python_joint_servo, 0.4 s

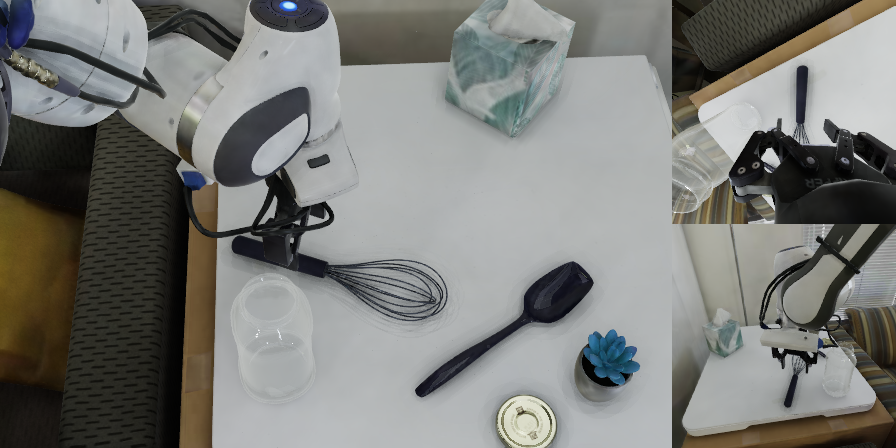R joints 23 43 -6 -105 6 145 71, 609 182 76, -2 -3 -100, 85 52 -3, 74. Camera 272 -341 1002, 34 46 -82, 81 -59 0
arm.servo_j([0.404, 0.745, -0.108, -1.825, 0.099, 2.539, 1.242])
arm.gripper.move(0.074)

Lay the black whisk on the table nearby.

arm.servo_j([0.395, 0.875, -0.094, -1.759, 0.111, 2.601, 1.233])
arm.gripper.move(0.039)
